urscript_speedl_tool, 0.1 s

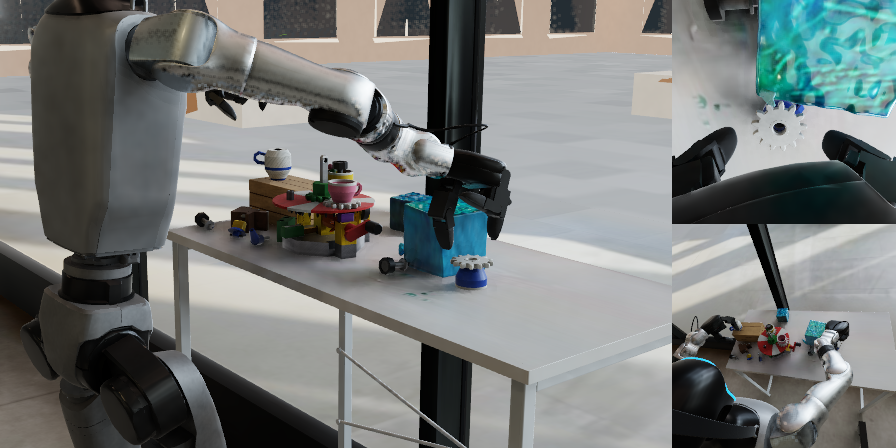R 186 307 1255, 0 100 2, 81 -1 59, 71, tips -30 34 126, -31 116 119, -53 38 50. L -138 165 1524, 35 80 -48, 93 -27 23, 39, tips 23 58 122, 25 103 125, 50 39 48. Camera 372, 0 22 97, 100 -1 0

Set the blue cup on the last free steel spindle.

speedl(in_tool([0.000, 0.000, 0.000, -0.01, -0.02, 0.03]), a=5) # right
rq_move(48) # right
set_thumb([0.000, 0.000, 0.000]) # right
set_index([0.000, 0.000, 0.000]) # right
set_middle([0.000, 0.000, 0.000]) # right
speedl(in_tool([0.000, 0.000, 0.000, 0.00, 0.00, 0.00]), a=5) # left
rq_move(132) # left
set_thumb([0.000, 0.000, 0.000]) # left
set_index([0.000, 0.000, 0.000]) # left
set_middle([0.000, 0.000, 0.000]) # left
